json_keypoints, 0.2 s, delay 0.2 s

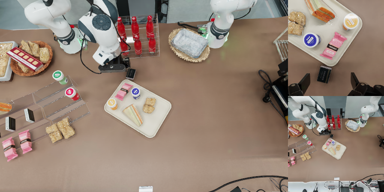R 363 388 227, 0 0 -100, 0 -100 0, 81. Camera 863 541 1051, -38 -2 -92, 4 100 -4
{"arm": {"points": [363.2, 388.0, 347.3, 362.9, 438.4, 227.2, 362.5, 337.3, 227.3]}}

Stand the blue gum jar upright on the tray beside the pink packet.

{"done": true}
